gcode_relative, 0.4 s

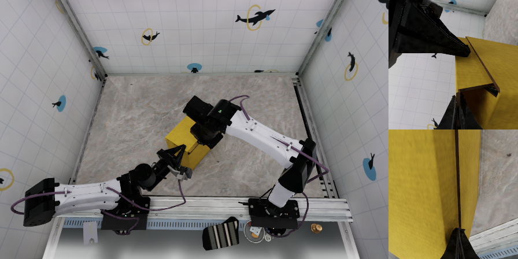R 209 -12 222, 19 22 -96, -64 -72 -29, 0. L 174 59 220, 76 -65 0, -14 -15 -98, 2. Camera -165 -14 946, 50 4 -87, 2 -100 -3

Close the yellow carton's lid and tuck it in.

T1 G91 G1 X-0.3 Y0.5 Z-0.5
T2 G91 G1 X0.2 Y0.0 Z0.6 A0.0 B0.0 C0.0 S0.0
